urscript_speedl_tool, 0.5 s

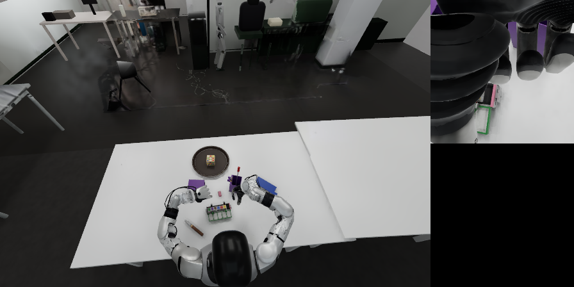R 99 915 359, -12 74 -66, 33 -60 -73, 45, tips -9 -72 133, -10 -131 132, 4 -79 86, 19 -84 84, 33 -87 74. L -78 960 399, -4 97 23, 94 -5 35, 37, tips -13 72 136, -15 122 135, -1 79 85, 14 83 83, 28 83 77. Camera 1062, -1 77 64, 100 2 0

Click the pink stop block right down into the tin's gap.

speedl(in_tool([0.031, 0.024, -0.022, 0.00, 0.00, 0.00]), a=5) # right
rq_move(121) # right
set_thumb([0.000, 0.000, 0.000]) # right
set_index([0.000, 0.000, 0.000]) # right
set_middle([0.000, 0.000, 0.000]) # right
set_ring([0.000, 0.000, 0.000]) # right
set_little([0.000, 0.000, 0.000]) # right
speedl(in_tool([-0.014, 0.109, 0.055, -0.02, 0.32, 0.21]), a=5) # left
rq_move(132) # left
set_thumb([0.000, 0.000, 0.000]) # left
set_index([0.000, 0.000, 0.000]) # left
set_middle([0.000, 0.000, 0.000]) # left
set_ring([0.000, 0.000, 0.000]) # left
set_little([0.000, 0.000, 0.000]) # left
